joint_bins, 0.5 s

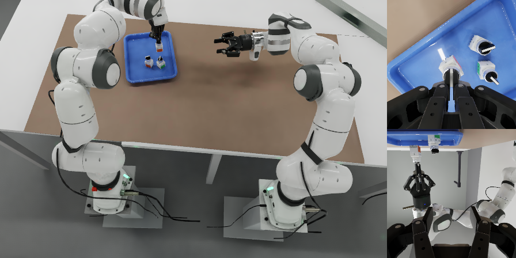R joints -5 41 16 -90 79 92 52, 608 -41 175, -25 97 0, -97 -25 0, 60. L joints -3 26 -18 -86 10 111 90, 669 252 127, 1 2 -100, -95 33 0, 6. Camera -283 16 1114, 43 2 -90, 8 -100 2

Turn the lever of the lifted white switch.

128 128 128 129 127 128 129 176 128 131 129 122 129 136 129 0
